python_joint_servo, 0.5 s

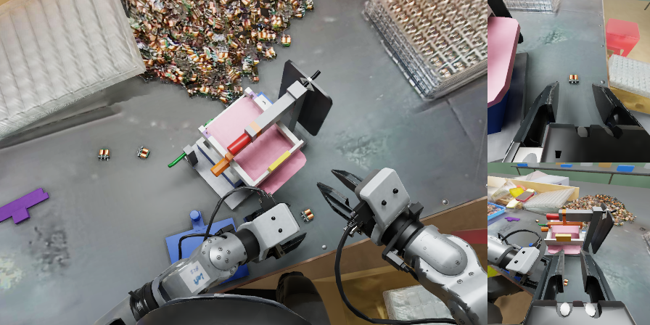R joints 11 -60 -15 -48 61 35 14, 240 -117 179, 65 64 -40, 70 -71 0, 22. L joints -14 19 -45 -30 -8 53 -7, 204 -80 41, 42 -73 -54, -87 -50 0, 49. Camera 107 3 718, 28 0 -96, 2 -100 0
right.servo_j([0.200, -1.043, -0.256, -0.834, 1.062, 0.605, 0.243])
right.gripper.move(0.022)
left.servo_j([-0.247, 0.324, -0.789, -0.516, -0.132, 0.929, -0.122])
left.gripper.move(0.049)

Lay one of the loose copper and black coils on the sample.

right.servo_j([0.208, -1.040, -0.261, -0.831, 1.054, 0.604, 0.245])
left.servo_j([-0.249, 0.320, -0.792, -0.516, -0.131, 0.924, -0.120])
left.gripper.move(0.050)
